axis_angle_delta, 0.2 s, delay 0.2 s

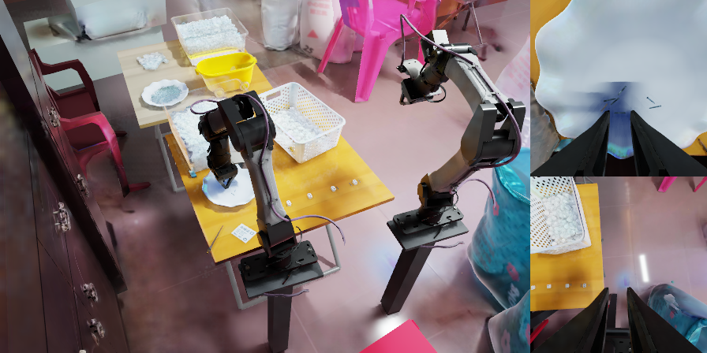R 274 -268 259, 48 2 -87, 3 -100 -1, 23. L 344 295 21, -1 0 -100, -98 -17 1, 26. Camera -559 448 991, 66 -21 -72, -31 -95 -1

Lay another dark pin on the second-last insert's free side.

right rotation: 0.58 0.43 0.69 0.1; gripper: 2.3
left position: -0.3 0.2 -0.2
